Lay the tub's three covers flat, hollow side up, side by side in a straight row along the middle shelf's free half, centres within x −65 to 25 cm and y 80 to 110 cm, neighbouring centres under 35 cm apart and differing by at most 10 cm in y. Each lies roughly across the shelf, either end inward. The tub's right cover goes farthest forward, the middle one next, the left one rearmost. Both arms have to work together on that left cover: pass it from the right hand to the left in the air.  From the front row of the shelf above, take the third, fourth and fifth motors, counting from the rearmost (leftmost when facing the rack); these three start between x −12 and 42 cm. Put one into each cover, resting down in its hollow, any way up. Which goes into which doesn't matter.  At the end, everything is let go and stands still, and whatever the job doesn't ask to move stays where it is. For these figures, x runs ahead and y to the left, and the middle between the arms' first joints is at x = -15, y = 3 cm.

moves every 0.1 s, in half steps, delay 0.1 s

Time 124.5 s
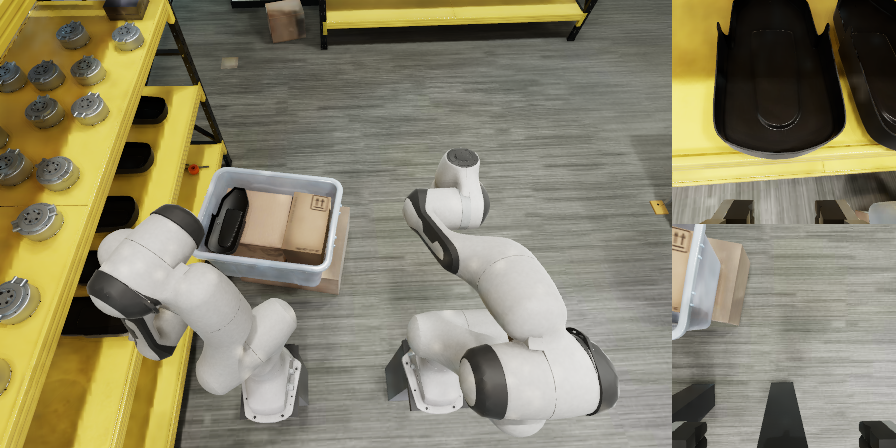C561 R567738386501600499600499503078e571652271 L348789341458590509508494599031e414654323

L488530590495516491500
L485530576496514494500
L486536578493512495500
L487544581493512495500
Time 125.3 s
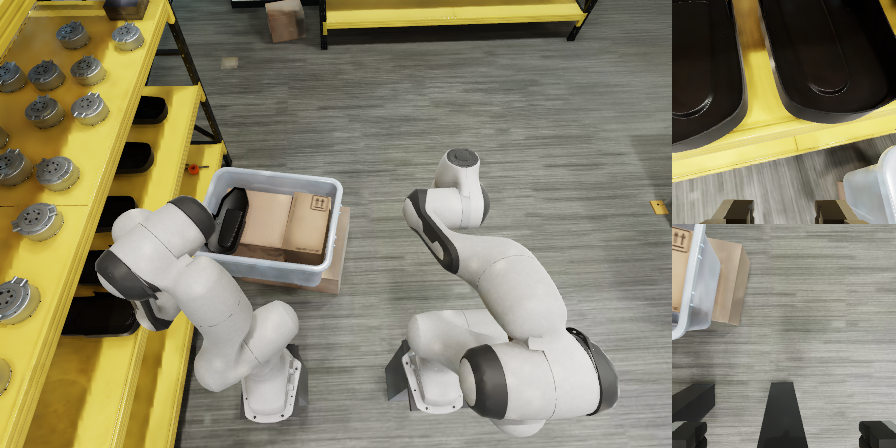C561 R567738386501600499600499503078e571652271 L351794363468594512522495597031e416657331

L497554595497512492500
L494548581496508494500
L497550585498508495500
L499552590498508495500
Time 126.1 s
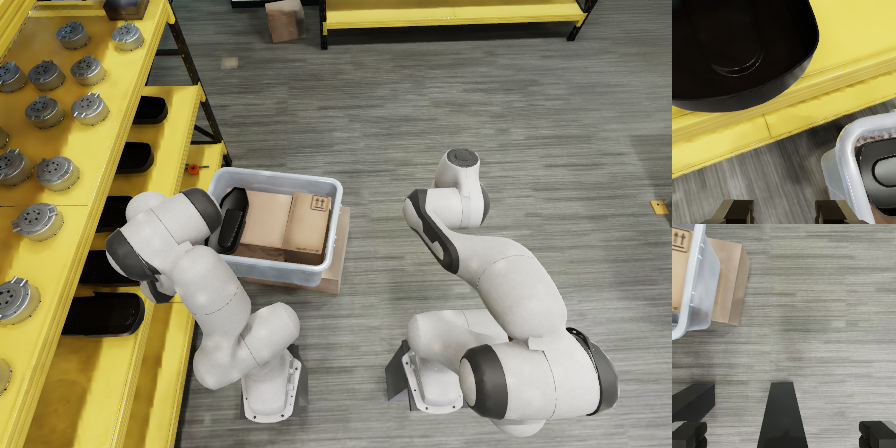C561 R567738386501600499600499503078e571652271 L357801384477596513535496594031e415663341

L511556599499508491500
L507552586500506494500
L511554588500506494506
L514556589498506493506
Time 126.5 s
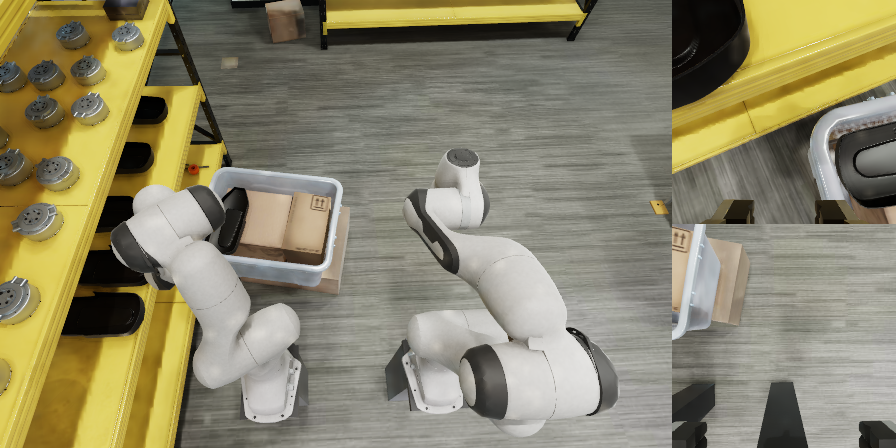C561 R567738386501600499600499503078e571652271 L360804395481597513540495591031e415666346

L520560598499506491505
L515554588500504494500
L517556588500504494500
L521558590500506494500
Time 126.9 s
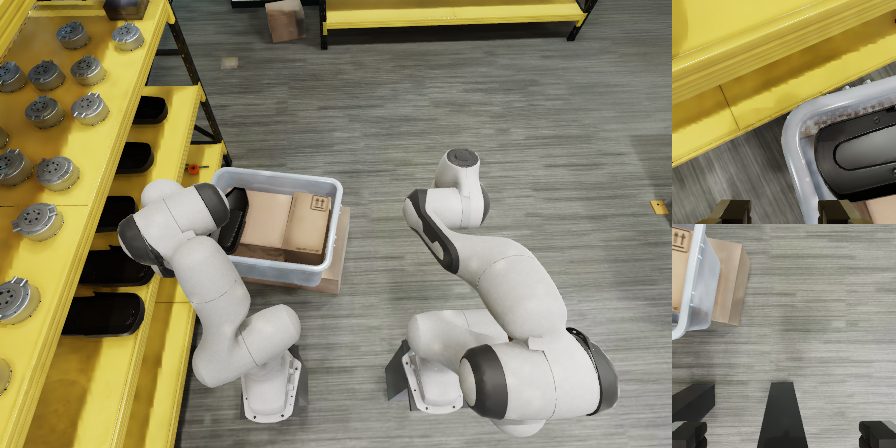C561 R567738386501600499600499503078e571652271 L364808406485598513545495589034e415670351

L527560596499506491500
L520554585501504492500
L523554589501504492500
L525556589501504492500
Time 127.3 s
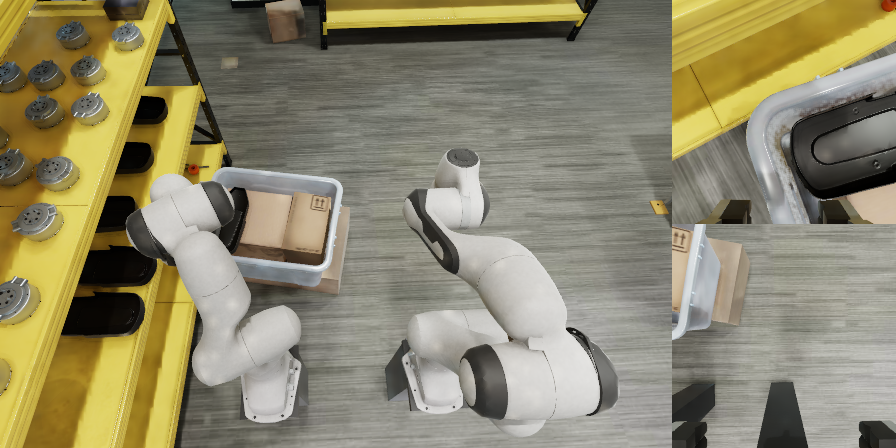C561 R567738386501600499600499503078e571652271 L370812416490599512549494587034e416674355

L531560596499506491500
L525554585501504492500
L527560586501504492500
L528566588501504492500
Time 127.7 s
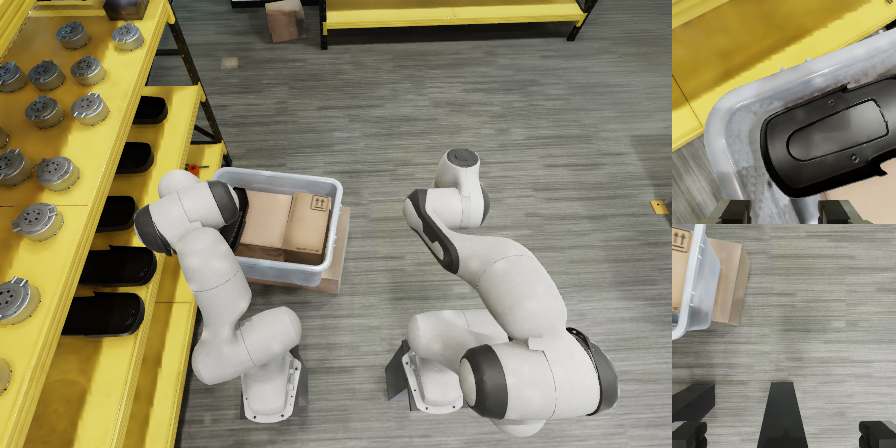C561 R567738386501600499600499503078e571652271 L375816426494599512553494584034e416679360

L530570593501506492500
L524564582501504492500
L522578575503502493500
L520592570502502494500
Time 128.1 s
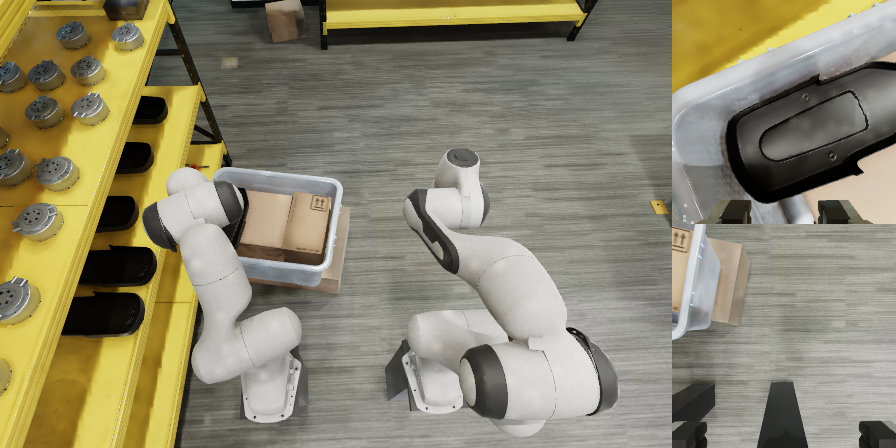C561 R567738386501600499600499503078e571652271 L380821436497599511557493582034e417686365

L520604570501502492500
L515594560500500494500
L508604550
L503610542
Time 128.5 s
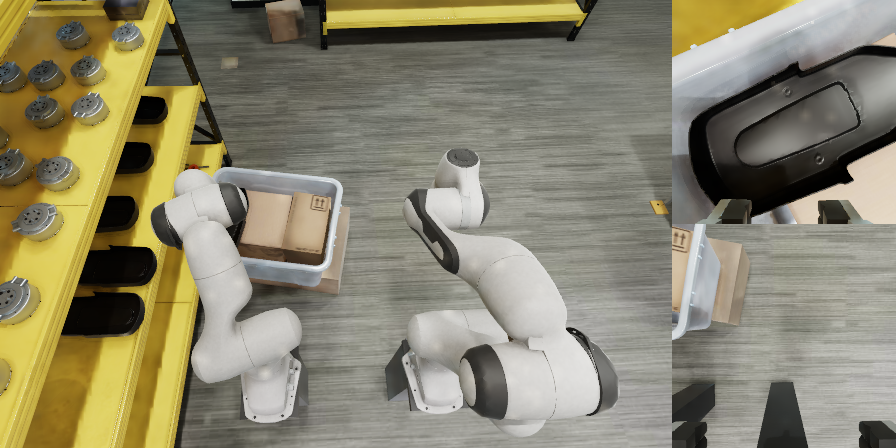C561 R567738386501600499600499503078e571652271 L383830442499600510559492580034e416695369

L501618535503498497500
L501606530503498497500
L500600528505496498500
L498590527507496498500
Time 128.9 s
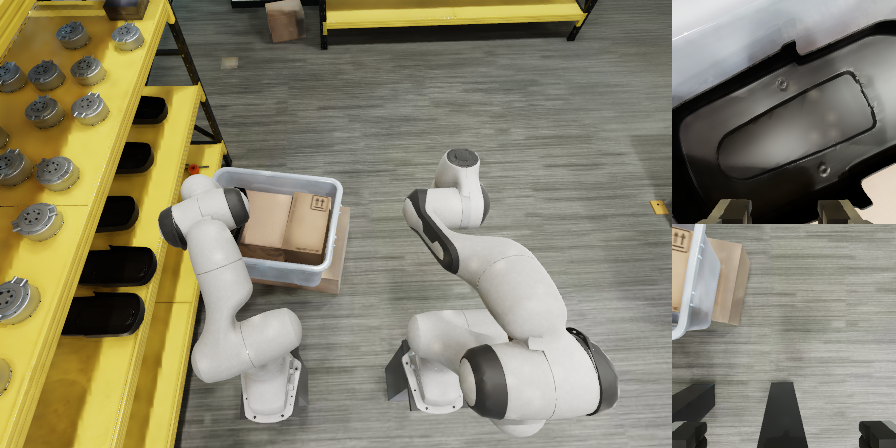C561 R567738386501600499600499503078e571652271 L384842443500600508560493580034e415705372

L497582525507496498500
L498574523507496498500
L496566520507496498500
L496558520507496498500
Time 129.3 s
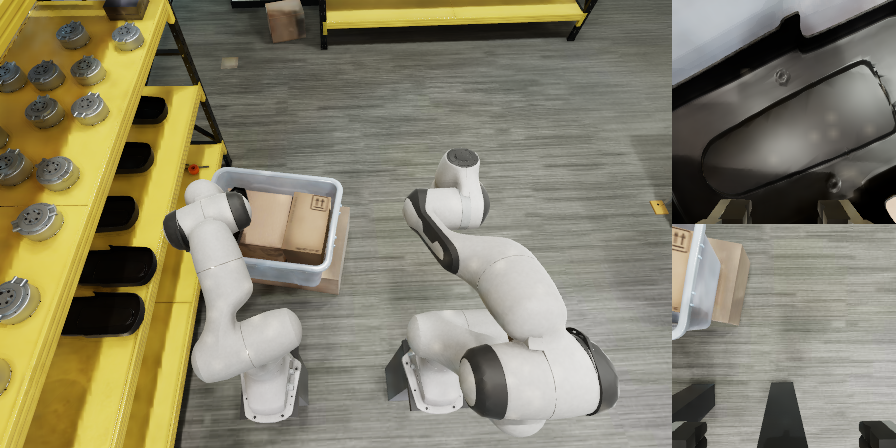C561 R567738386501600499600499503078e571652271 L384849444500600508560493580034e415711374

L497554518507496498500
L497552518507496498500
L498552516507496498500
L498552516507496498500
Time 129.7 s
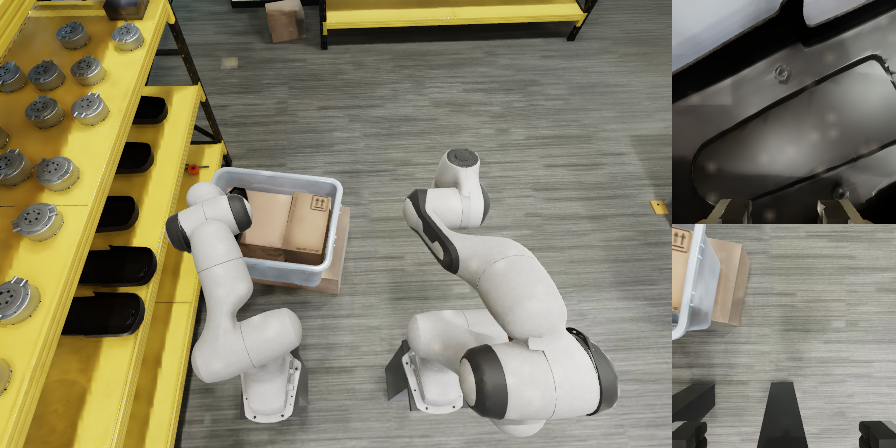C561 R567738386501600499600499503078e571652271 L384853444500600508560493580034e415715374

L498548516507496498500
L500542517507496498500
L500536515507496498500
L499532514507496498500
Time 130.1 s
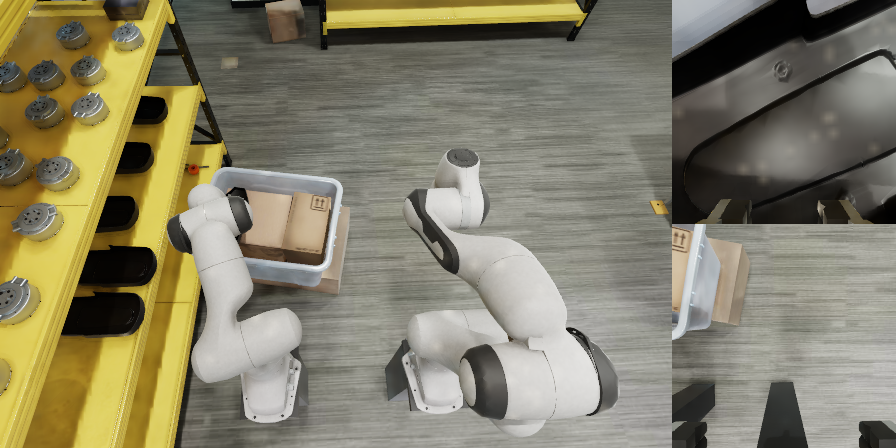C561 R567738386501600499600499503078e571652271 L383855444500600508560493580034e414717375

L499530514507496498500
L499530513507496498500
L500530511505496498500
L500524506503496497500
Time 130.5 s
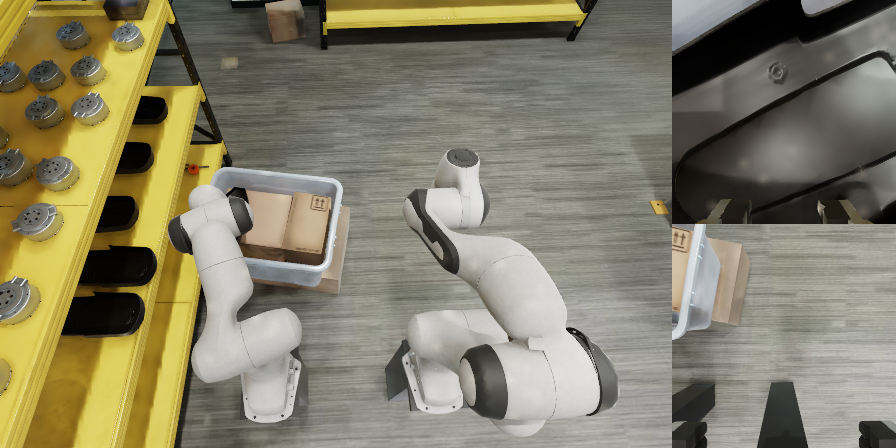C561 R567738386501600499600499503078e571652271 L384857445500599510560492580034e414719375

L496514505
L495502502
L497494501
L500492500
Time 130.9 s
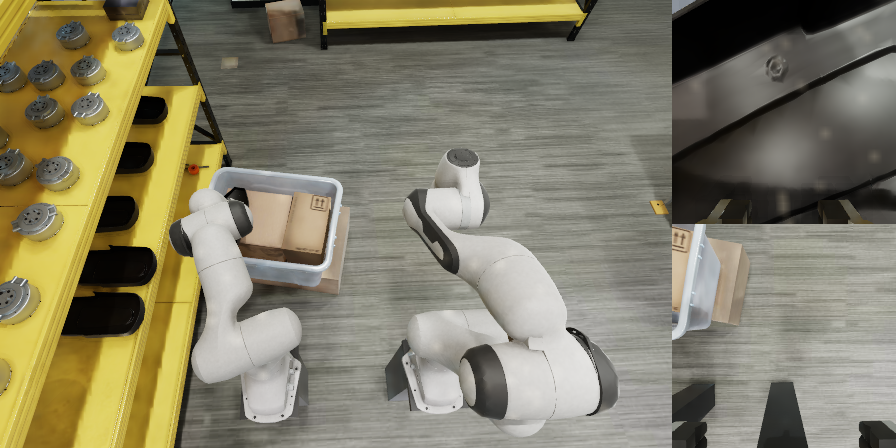C561 R567738386501600499600499503078e571652271 L383860446501599511558490581034e413723375

L503492499
L505494498
L504494495
L504494495
L502494494
L502494494
L502494494
L502494494
L502494494
L502494494
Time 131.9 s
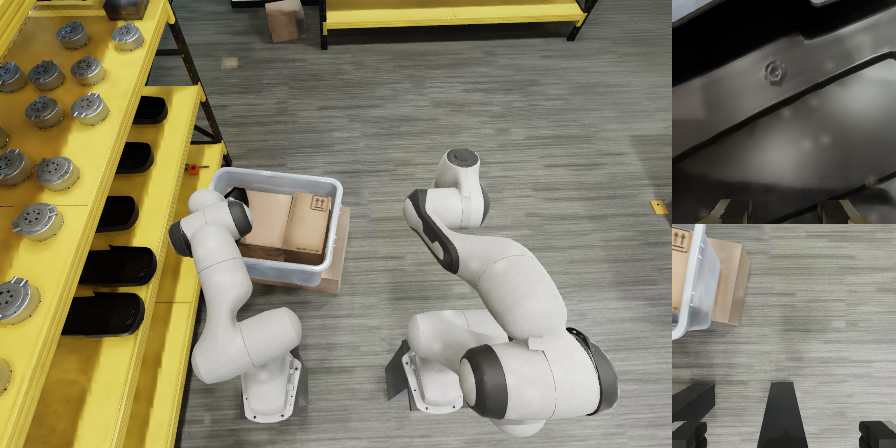C561 R567738386501600499600499503078e571652271 L383859446501599512558490581034e413722375

L502496494
L501498496
hold
hold
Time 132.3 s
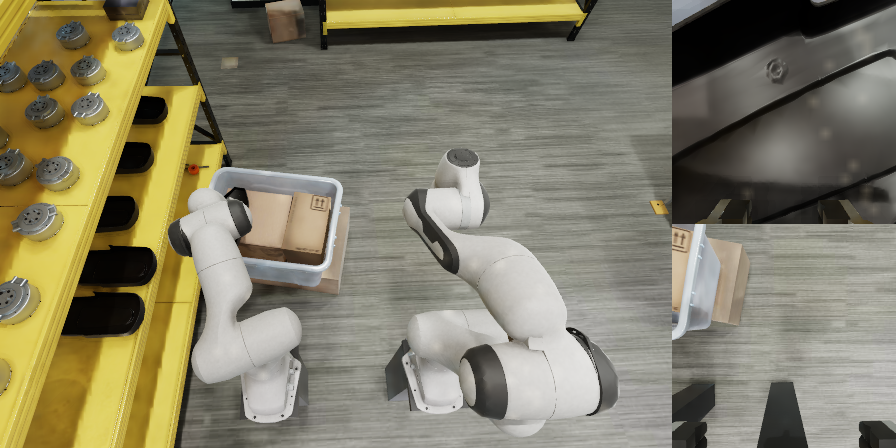C561 R567738386501600499600499503078e571652271 L383859446501599511558490581034e413722375

hold
hold
L519500501
L537500499
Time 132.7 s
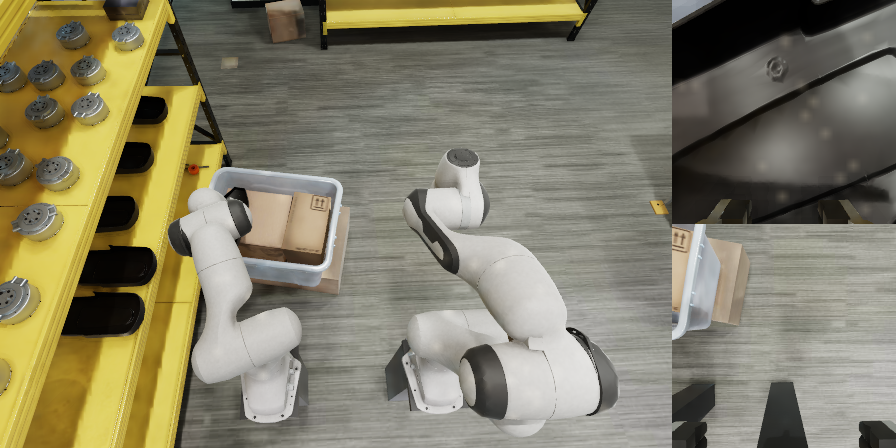C561 R567738386501600499600499503078e571652271 L384859446501599511558490581034e414721375

L558500499
L572498498
R476516506502502501460 L572498498
R450532513504502501460 L568496497
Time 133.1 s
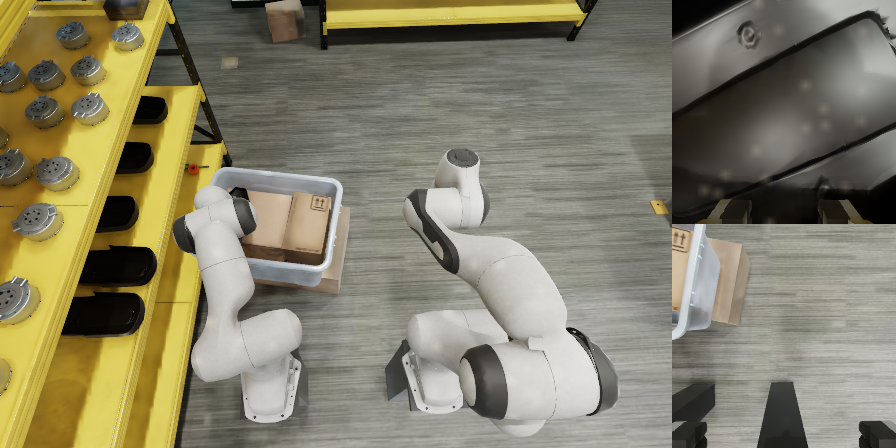C561 R567738386501600499600499503061e571651272 L394859446502599510560490579034e418720376

R426546518506504502468 L564496495503494503500
R431546518504504501490 L545496496503494503500
R427552521504504501507 L545496496503494503500
R426554525505506504500 L546496497501494503500
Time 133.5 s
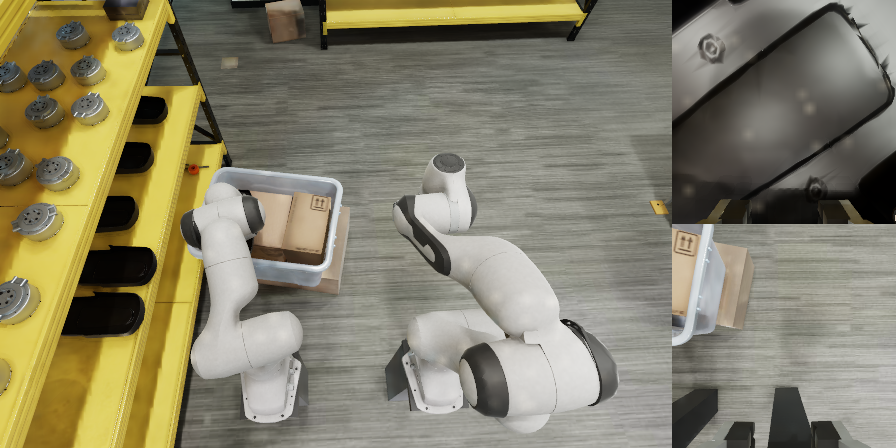C561 R558743387501600502600498503029e571650275 L403859445502599511560490579034e423718378

R418558528505506504500 L555496498501494503500
R433550523503506503500 L545496500501494503500
R428550523503506503500 L548498499503494503500
R426552525505506504500 L549498500503494503500
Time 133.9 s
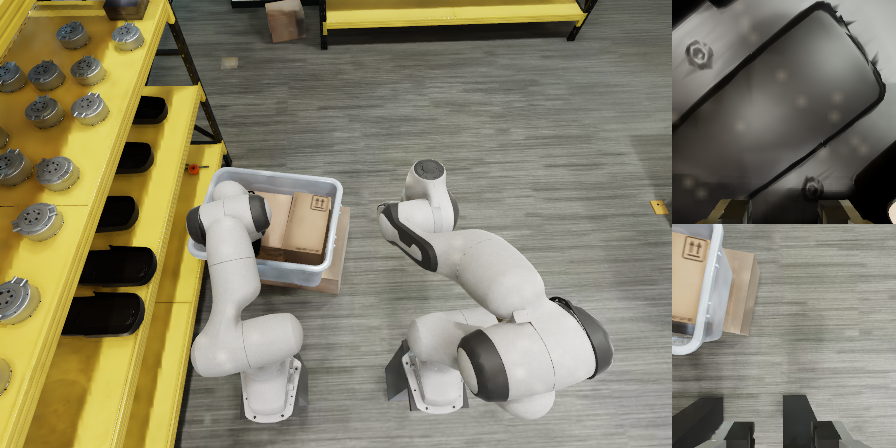C561 R549749390501600505600499502029e570648282 L411859445502599510560491579034e427717379

R416556527504508506500 L556498499503494503500
R429548522502506505500 L546498499
R427550523502506505500 L548496499
R423550528504506506500 L549494500
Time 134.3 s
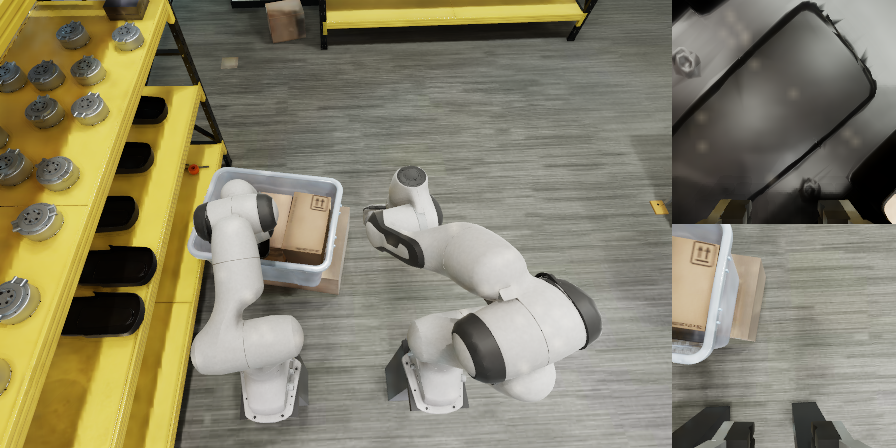C561 R539756392500600507600500500029e568646290 L419859444502599511560491579034e432716379

R412554532504508506500 L556494500
R424546528502506505500 L545494500
R422548529502506505500 L527472502
R419550531502506505500 L506450502
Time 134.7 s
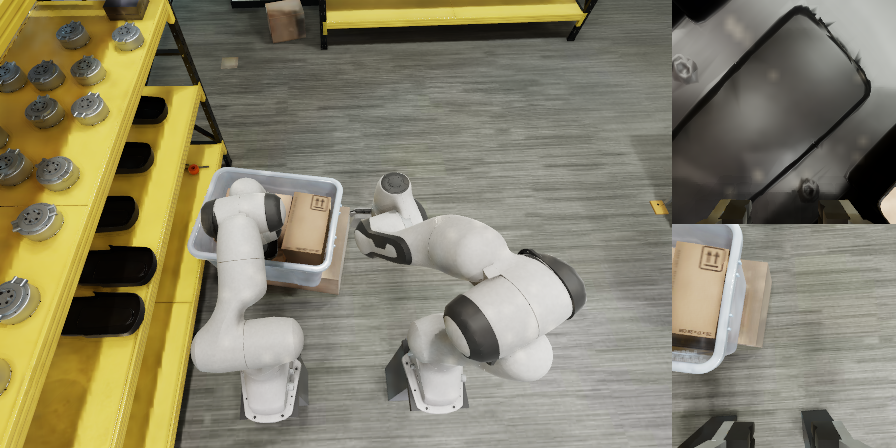C561 R529762394499599510600502498029e565645299 L426858444502599510560491579034e436713380

R411554534505506504500 L492430503
R426546529503504503500 L490436503
R426550531503504503500 L486432497
R424552535503504503500 L480432490
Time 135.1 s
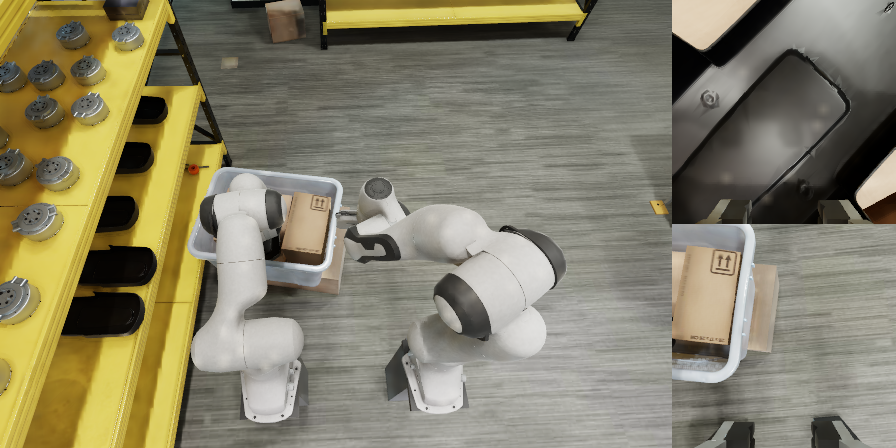C561 R519768396498599513600503496029e562645310 L425849445501599512560490579034e437707378

R417558536505506504500 L474428485
R429550532502506505500 L477442487
R429552534502506507500 L467440481499498502500
R425554537504504506500 L458438475
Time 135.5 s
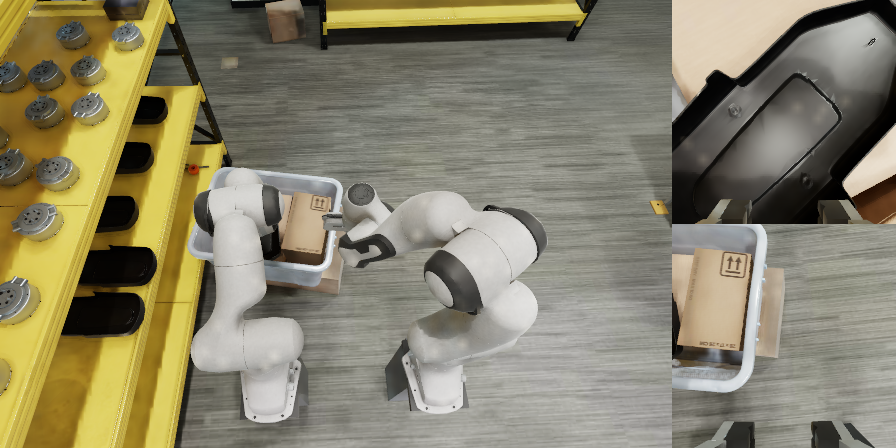C561 R509774398498599515600503494029e559647322 L422840443499599512559491580034e437698376

R416558538504506506500 L447434471500502504500
R427550532502504507500 L456446476
R424554530502504507500 L453444473501504503500
R420554533504504506500 L451442472501504503500
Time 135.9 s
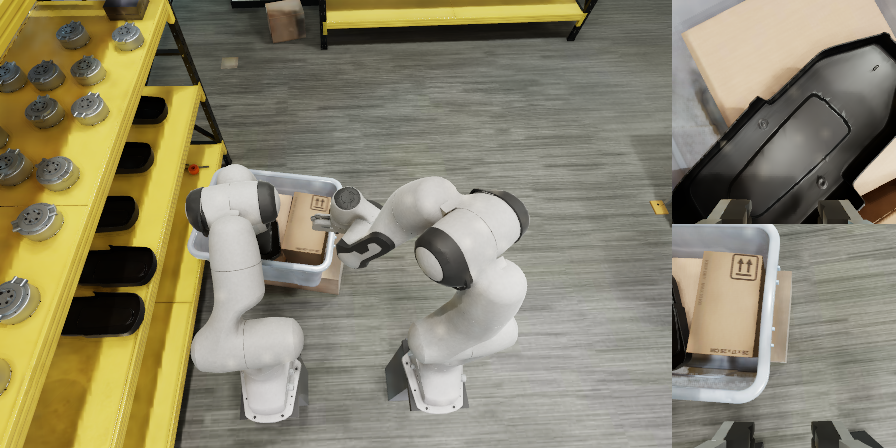C561 R500781401497598518600504493029e556651333 L415831439497599512559492580034e435690372

R411558534506506507500 L443438469502506505500
R424550530504504506500 L452448475502504505500
R422554529502504505500 L452444475502506505500
R420556533505504504500 L450442474502506505500
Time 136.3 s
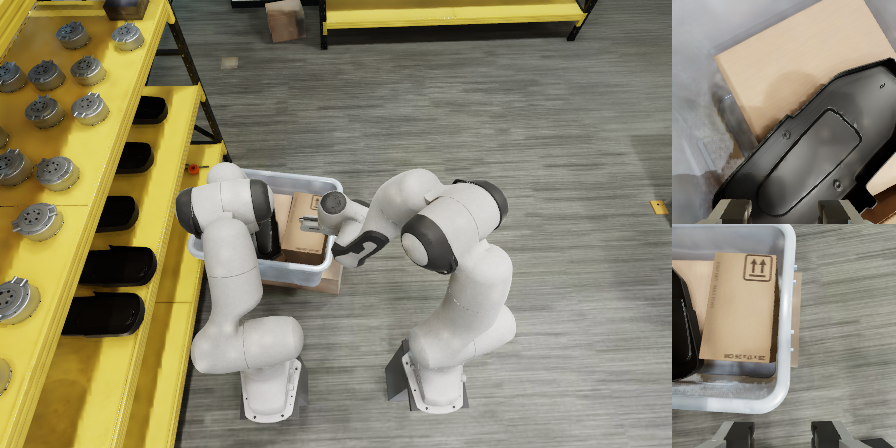C561 R490787404496598520599506491029e551656342 L408823434495599512560493580034e433683368

R413560537507504505500 L444436472502506507500
R427552532505504504500 L452446479502506505500
R423556532505504504500 L451444477502506505500
R420558533507504505500 L449442476502506505500
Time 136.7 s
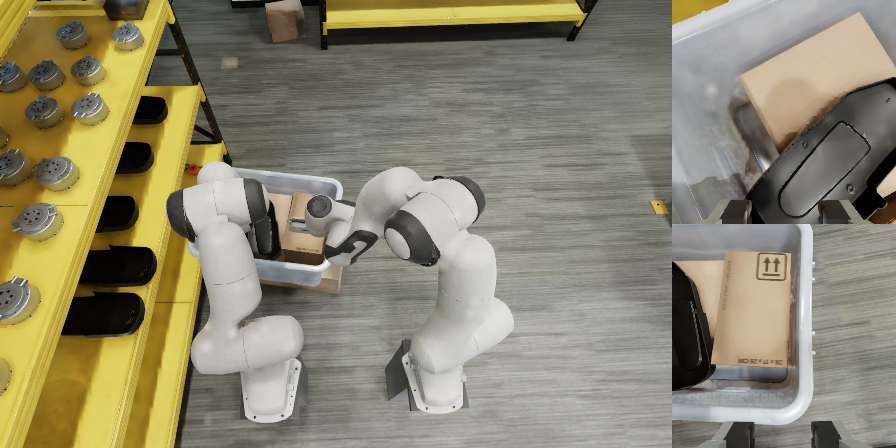C561 R480793406495597522599507490029e543662347 L401815430493599513561494579034e432677363

R413560537509504506500 L443436471502506507500
R426552531507504505500 L450446478500506504500
R424556530507504505500 L451442477500506504500
R420558533507504505500 L449440476500506504500
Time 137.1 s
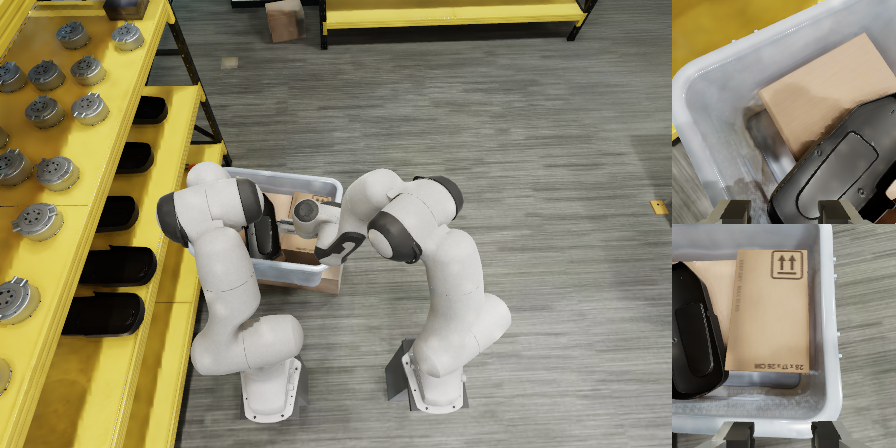C561 R470799409495597524599508488029e536668351 L393808426491599514562495578034e430671358

R414560537509504506500 L442434473502508507500
R427552532507504503500 L450446478502506507500
R425556533507504503500 L449442478502506507500
R420558533509504504500 L447440477502506507500
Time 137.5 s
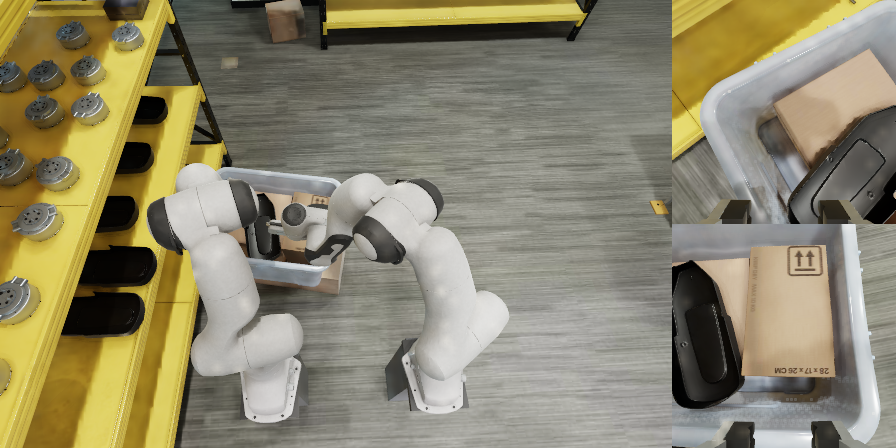C561 R460806411494596527599510487029e528676354 L386800422488598515563496578034e429665352

R414560537509504504500 L442434473502508507500
R429552532508504501500 L450444478500506504500
R426556531508504501500 L447442477500506506500
R422558534508506501500 L445438476502506507500
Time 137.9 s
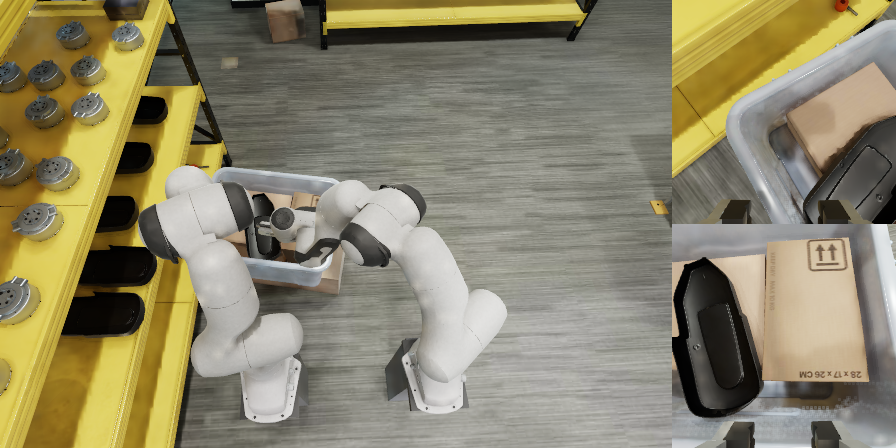C561 R450812414493595529598512486029e521685356 L379792418487598515564497577034e429661346

R417558536510506502500 L441436475501506509500
R429552532508506501500 L449444478502506507500
R434550530507506503500 L452448479502506507500
R441544529507506503500 L459454484502506507500
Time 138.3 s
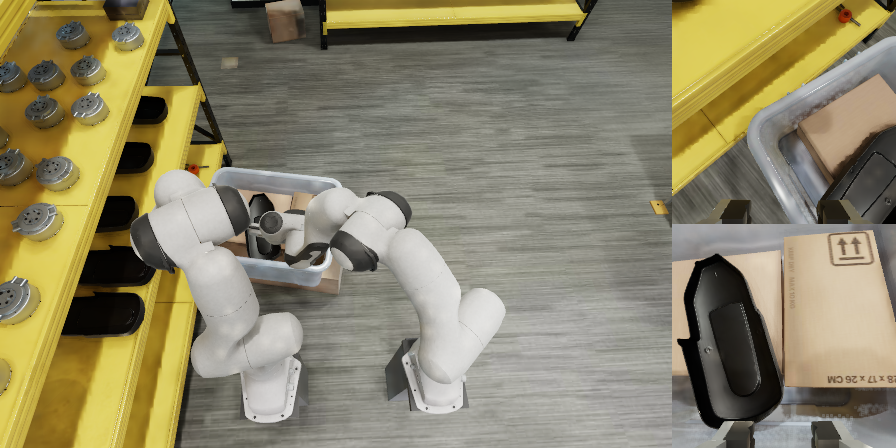C561 R440818416492594532598513486029e516693356 L372784414484597516565498576034e428657340

R449538527506506502500 L460460487500506506500
R454534525506506502500 L465464491500506506500
R460530521504506501500 L467468491500506506500
R467526519504506501500 L470472495500504506500
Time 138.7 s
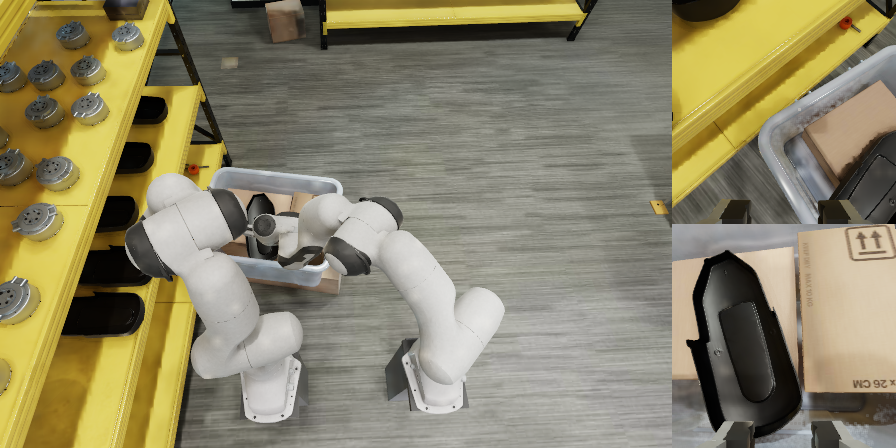C561 R435822418492594534598514485029e513700357 L369780412483597517566498575034e428655336

R469524518504506501500 L472476493500504504500
R472522517504506501500 L474476496500504504500
R474522516504508501500 L474476496500504504500
R474522516502508501500 L474476496500504504500
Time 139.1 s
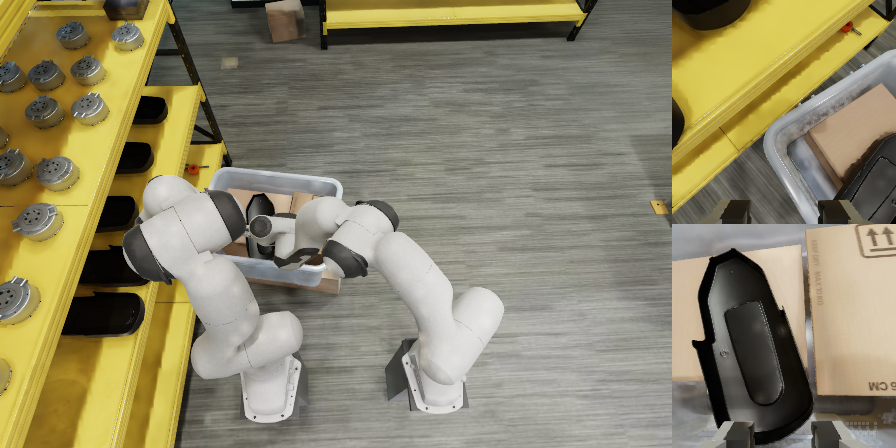C561 R431824419491593535598514485029e511703357 L367777411483597517566498575034e428654335

R480520513502506501500 L477480498500504506500
R482516512e482528491 L481484499500504506500
R487514510e485522490 L485486500
R489512511 L486488503
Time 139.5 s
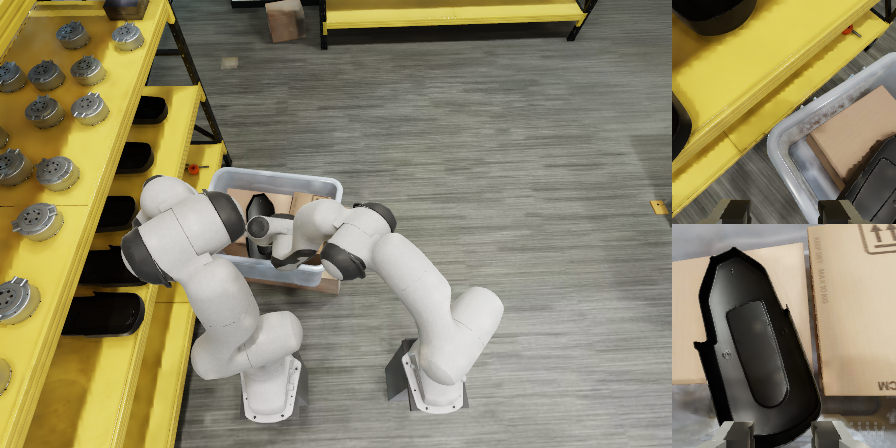C561 R430825419492593535597515483029e510705356 L366776410482597517567499575034e428654334

R490510509 L486490503
R491510512 L486490503
R494508510 L486490503
R495508507 L490492505
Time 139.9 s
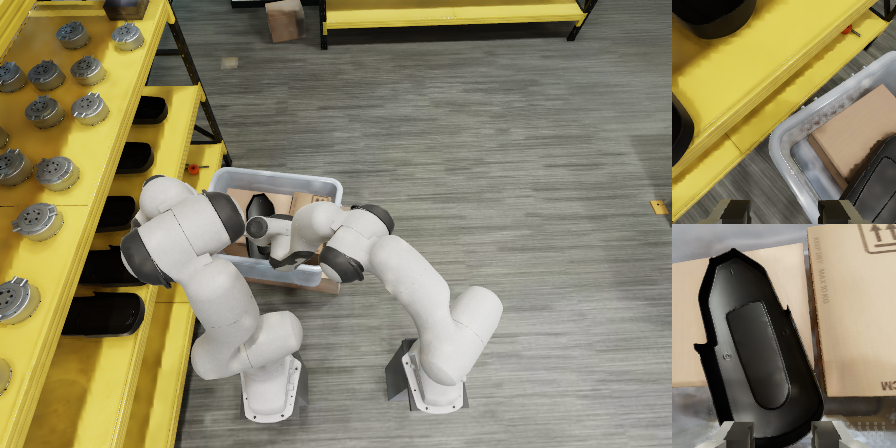C561 R429826420492593536597515482029e509707356 L365775409481597517568500573034e428653333

R497504503 L491496505
L495498507
L497502507
L500502506
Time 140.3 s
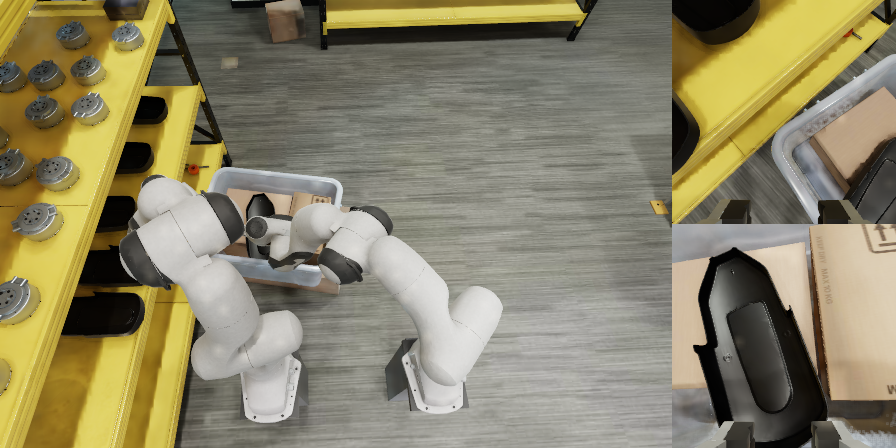C561 R429826421492593536597515483029e509708356 L364774409481597517568500574034e428653332

L500504506
L500504504
L500504504
L500504504
L499504504
L499506502
L497506501
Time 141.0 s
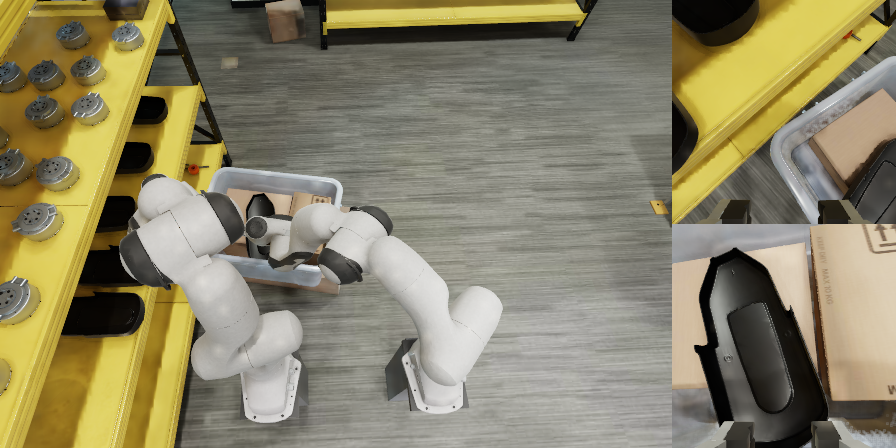C561 R429826421492593536597515483029e509708356 L364774410481596518568500574034e428653333

L497506501
L497506501
L497506501
L497504501
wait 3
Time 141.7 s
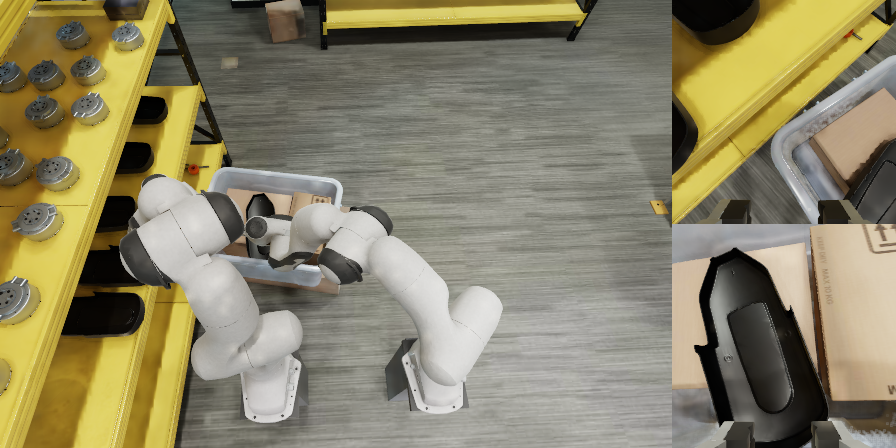C561 R428826421492593536597515483029e509708356 L364775410480597517568500574034e428653333

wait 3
R503500497
R507522520504488495500
R511542543507478492500
R508544544509478493500
R503562559511474494500
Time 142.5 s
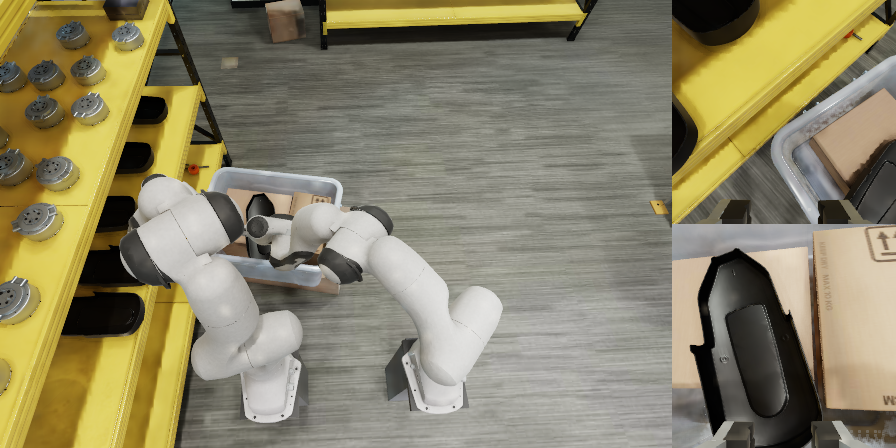C561 R431828423494593537599511490029e509710356 L364775410480597517568500574034e428654333

R498572570513468494500
R492566564512472496500
R491568565512472496500
R492566564512474496500
